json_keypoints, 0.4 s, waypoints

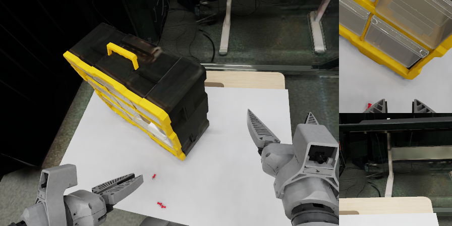R 514 -226 192, 90 1 -43, 0 -100 -2, 119. L 330 115 142, 58 -39 -72, -9 -90 42, 25. Base. Camera 258 -96 640, 47 26 -85, 17 -96 -20
{"right": {"points": [405.3, -227.2, 243.3, 513.5, -156.4, 193.2, 513.7, -295.5, 190.3]}, "left": {"points": [260.1, 162.1, 227.4, 327.4, 94.6, 151.0, 331.7, 135.6, 132.0]}, "base": [0.0, 0.0, 0.000]}

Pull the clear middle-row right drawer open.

{"right": {"points": [405.2, -227.2, 243.2, 513.5, -156.4, 193.1, 513.7, -295.5, 190.3]}, "left": {"points": [275.5, 181.3, 226.1, 358.2, 102.9, 181.8, 357.5, 135.1, 148.0]}, "base": [-0.1, 0.1, 0.000]}
